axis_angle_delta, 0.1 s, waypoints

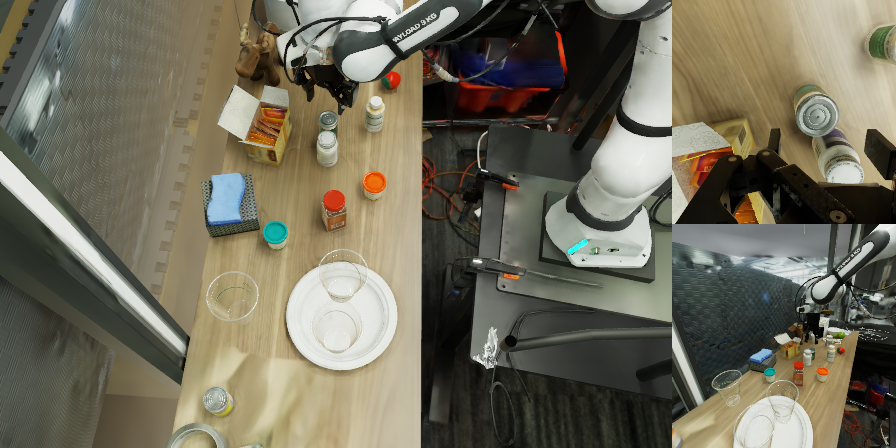R 592 -102 117, 0 0 -100, -96 26 0, 67. Camera 406 638 1105, 9 -42 -90, -98 -22 0

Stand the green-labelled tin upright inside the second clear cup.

position: -0.4 -0.2 -2.5; rotation: -0.77 -0.54 -0.34 0.3
